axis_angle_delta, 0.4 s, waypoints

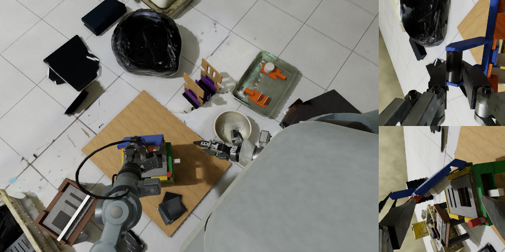R 243 -136 303, 83 38 -40, -37 -17 -91, 78. L 409 2 364, 57 -54 -62, -45 43 -78, 17. Camera 123 51 1200, 21 -23 -95, -75 -67 0

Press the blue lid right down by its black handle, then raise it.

right position: 0.0 0.0 0.0; gripper: 7.8
left position: 5.3 -5.2 0.0; rotation: 0.22 0.88 -0.41 0.3; gripper: 0.0
